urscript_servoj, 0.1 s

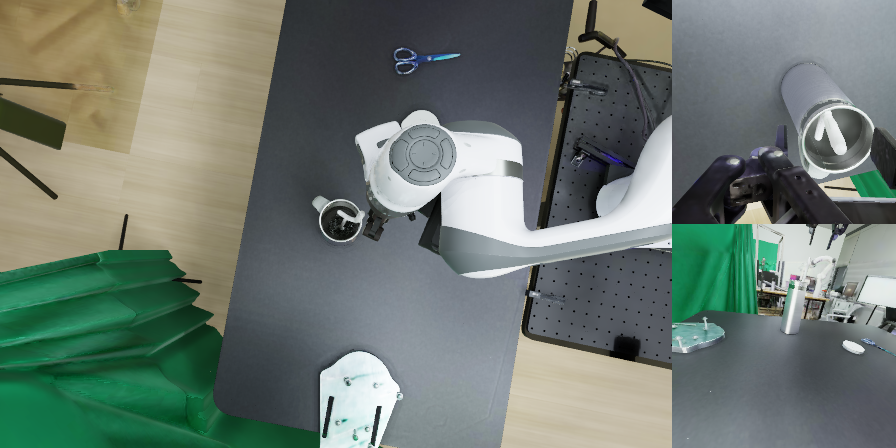R joints 3 6 9 -106 4 115 23, 587 148 349, 2 9 -100, 22 97 9, 58. Camera 647 236 1257, 1 -5 -100, -98 -21 0
servoj([0.0584, 0.1000, 0.1639, -1.8492, 0.0664, 2.0146, 0.3952])
rq_move(91)

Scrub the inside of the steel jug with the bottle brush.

servoj([0.0650, 0.1253, 0.1672, -1.8195, 0.0560, 2.0145, 0.4096])
rq_move(90)
